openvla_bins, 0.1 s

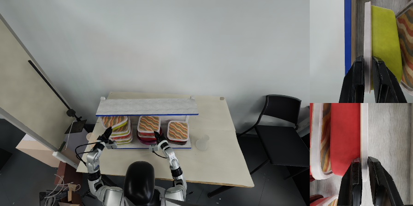R 2 200 915, -51 -57 65, -3 -74 -67, 9. L -266 156 828, 33 -71 62, 2 66 75, 9. Camera 1016, -1 -65 -76

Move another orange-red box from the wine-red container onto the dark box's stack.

128 127 126 128 129 128 0 128 128 128 128 128 128 0
